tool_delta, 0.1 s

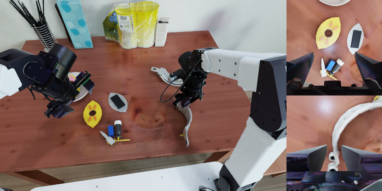R 177 562 369, 0 100 -1, -81 -1 -59, 28. L -211 454 314, 8 94 32, 68 -29 68, 75. Camera 623, 0 80 60, 100 0 0

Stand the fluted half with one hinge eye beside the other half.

R500500488499500500501 L500500500500500500499
